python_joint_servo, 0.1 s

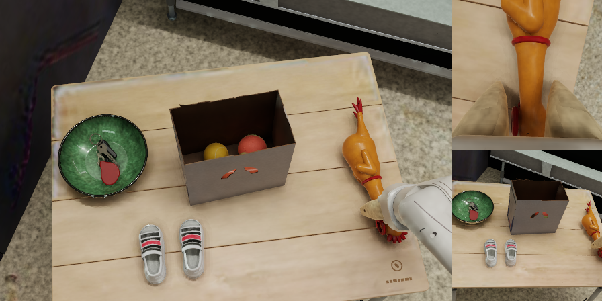R joints -52 62 67 78 -61 59 -167, 509 -363 27, 31 4 -95, 14 -99 0, 67. Camera 199 44 1253, 38 -7 -92, -18 -98 0
arm.servo_j([-0.901, 1.082, 1.176, 1.360, -1.063, 1.029, -2.923])
arm.gripper.move(0.067)

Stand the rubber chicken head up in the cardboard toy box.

arm.servo_j([-0.901, 1.084, 1.175, 1.360, -1.068, 1.028, -2.913])
arm.gripper.move(0.026)
